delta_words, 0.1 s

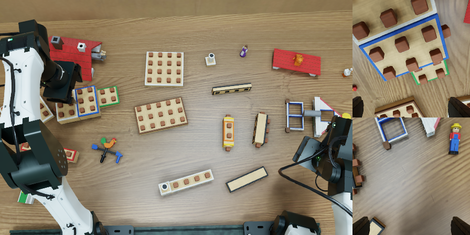R 350 734 165, 19 91 37, 89 0 -46, 64. L -284 773 358, 19 98 7, 16 -10 98, 64. Camera 906, 0 94 34, 100 0 0

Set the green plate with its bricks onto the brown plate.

R right 0 tipaway 0 close 1 L left 17 down 12 near 11 tipnear 5 ccw 19 tipright 4 open 1
